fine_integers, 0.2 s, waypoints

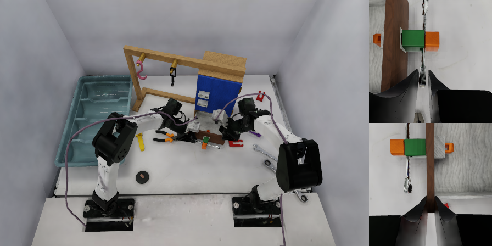R 286 -189 91, 18 60 -78, 96 -28 0, 10. L 290 -56 62, -24 -83 -50, -96 29 -2, 16. Camera -167 10 942, 53 -2 -85, -2 -100 1
28635,-18881,9074,-21084,-15826,-7508,964,28969,-5649,6155,12992,-17671,7682,1585

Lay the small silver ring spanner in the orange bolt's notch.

28345,-18793,9075,-21023,-15844,-7396,0,29648,-3772,7416,13015,-17713,7810,1651
